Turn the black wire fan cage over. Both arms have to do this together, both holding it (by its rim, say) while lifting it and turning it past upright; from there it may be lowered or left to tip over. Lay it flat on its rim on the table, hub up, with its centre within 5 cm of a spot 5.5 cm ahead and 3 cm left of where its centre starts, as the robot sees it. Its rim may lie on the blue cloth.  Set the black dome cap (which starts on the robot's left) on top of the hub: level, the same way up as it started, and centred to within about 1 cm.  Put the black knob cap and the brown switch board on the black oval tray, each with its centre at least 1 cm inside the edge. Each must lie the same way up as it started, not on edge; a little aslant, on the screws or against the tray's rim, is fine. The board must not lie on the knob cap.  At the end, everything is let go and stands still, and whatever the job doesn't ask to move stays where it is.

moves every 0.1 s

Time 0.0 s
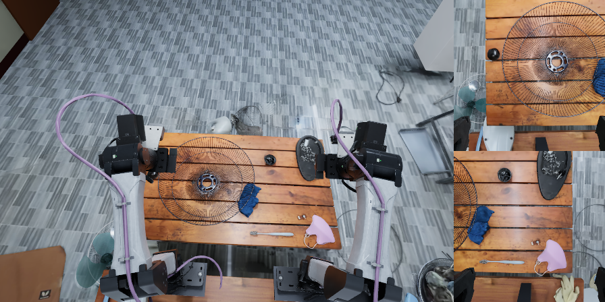C559 R581669336503589545600498496090 L454668346502586551600502493090

R493511508498499502465 L493511505497500498465
R486522515495498503465 L486522510494500496465
R480532522493497505482 L481532514491500494482
R484526519494498504500 L487526513493501495500
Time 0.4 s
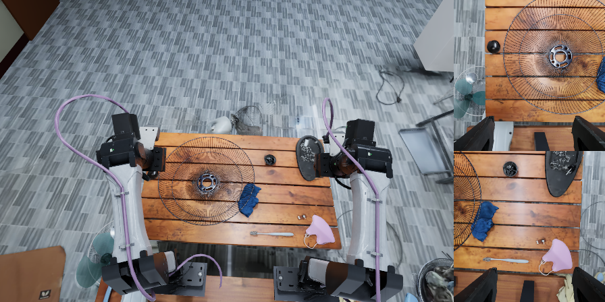C559 R578674339500591541600500499056 L450673348502589545600500495055

R485525520496500505500 L490525513494503494500
R483524521497500505500 L490524514495503493500
R478530523495498506500 L485530515493502492500
R482525519495499505500 L489526512494502494500
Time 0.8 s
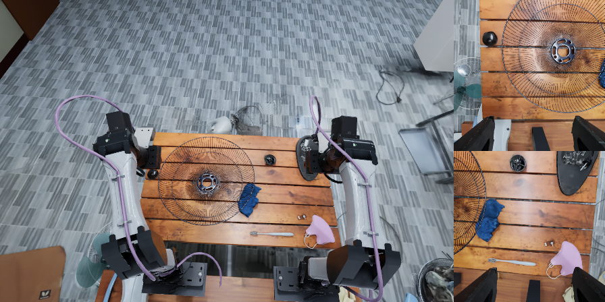C559 R572683346495594534600504502055 L444683352508593536600493496055

R482526519495499506500 L491526512494503493500
R480526519496499507500 L491526512494503493500
R475532522495498508500 L486532514492502492500
R479527516495498506500 L490525512494502494500
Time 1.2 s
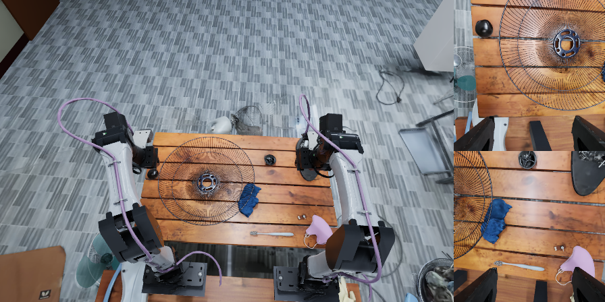C559 R568690351491595530600508503055 L440691355512595529599488497055

R479527516495498506500 L490523512495502494500
R478527517495498507500 L490521513496502493500
R475533520493498508500 L487526515494501492500
R480527515494498507500 L490521512495501493500
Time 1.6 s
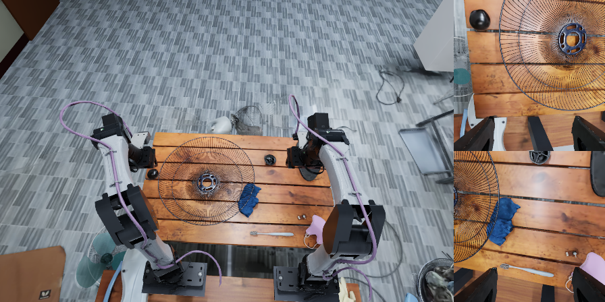C559 R563700356486596524599513505055 L436701358517596521598483498055

R479526515495498507500 L492523511495501493500
R478524517496498507500 L492523511495501493500
R473529520495497508500 L489528513493501492500
R478524516495498506500 L492524510494501493500
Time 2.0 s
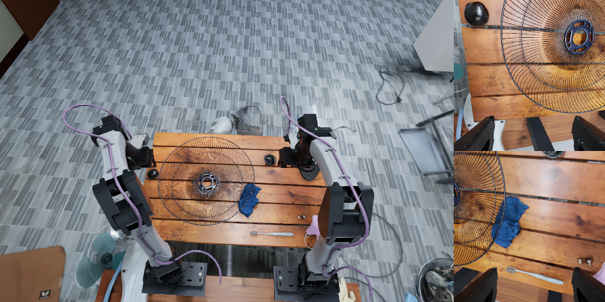C559 R557711361480597515598519507055 L432711362523597512597477500055

R478523516496498507500 L493525508494500493500
R477522517496498507500 L495525507493500492500
R474527521495497508500 L492530510492500491500
R478523515495498507500 L495526506493500492500
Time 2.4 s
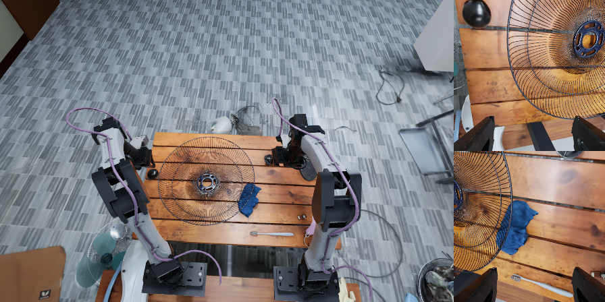C559 R552718366476597511597523508055 L429719366526596508597474501055

R478525512495498507500 L498528502491500491500
R477525512494498507500 L500527501491500491500
R473530516494497508500 L498532505490500490500
R477525511494498507500 L501527499491500491500
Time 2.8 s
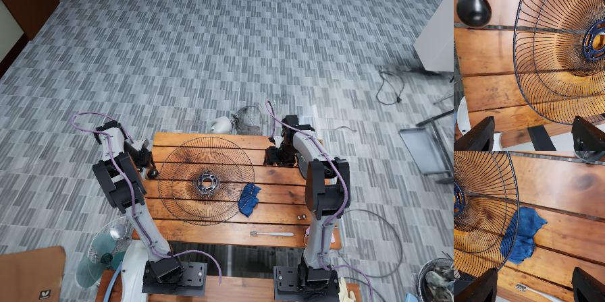C559 R546729371471596504595528510055 L426731369531595499595469504055

R477528506493498507500 L503528497490500490500
R477527507493498507500 L505528496489499490500
R473532511493497508500 L504534500489499489500
R477527506493497507500 L506528495490499490500
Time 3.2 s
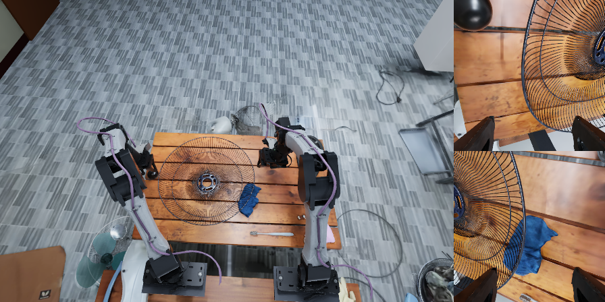C559 R542737374467595500594533510055 L425740370535594493594466506055

R477529502494498505500 L509529492492499491500
R477530502497499504500 L510528492495499493500
R476533505498500503500 L510532495496499495500
R479529504498500503500 L511531494496499495500
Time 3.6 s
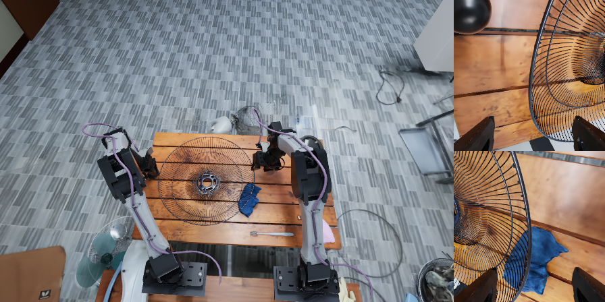C559 R535748376465594496593535512055 L426750370537592490593463508055

R482527502498501503500 L513531492496499495500
R484522502499501503500 L513526492497499495500
R485520502499501503500 L514523493497499495500
R486520499498501502500 L515522494497499495500
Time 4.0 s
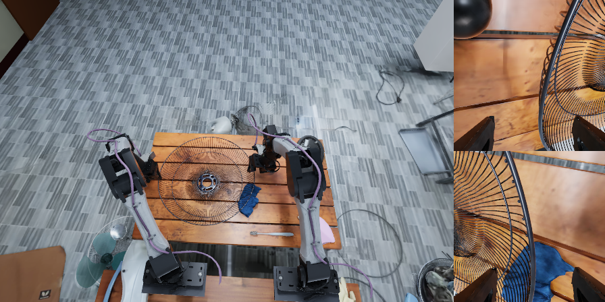C559 R532754377465594497593535511055 L427757369538592490593463507055

R487519496497501502500 L515520494496499495500
R489516496496501502500 L515517493496499495500
R491515495496500502500 L514515493496498495500
R491515494496500502500 L514514491496498495500
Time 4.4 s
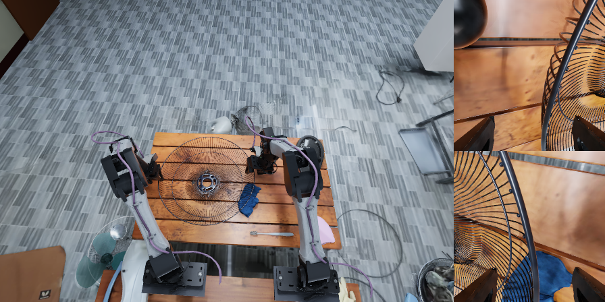C559 R530758377465593497593535511055 L428760370537592490593463507055

R491514495497500502500 L513514491495498495500
R490513496497500502500 L513514491495498495500
R491511495497500502500 L513511492495498495500
R493510494496500502500 L513509491495499495500
